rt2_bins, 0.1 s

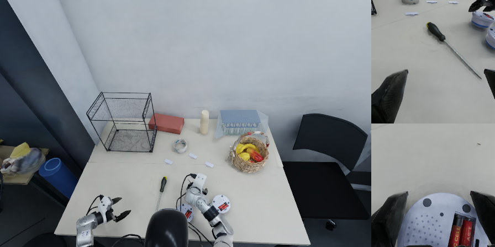R 369 -95 43, 62 -23 -75, -41 -91 -6, 69. L 241 256 119, 63 -67 -39, -68 -72 13, 82. Camera -83 -61 1000, 69 4 -72, 3 -100 -3

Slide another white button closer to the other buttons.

0 129 126 130 128 128 128 45 128 128 128 128 128 128 0
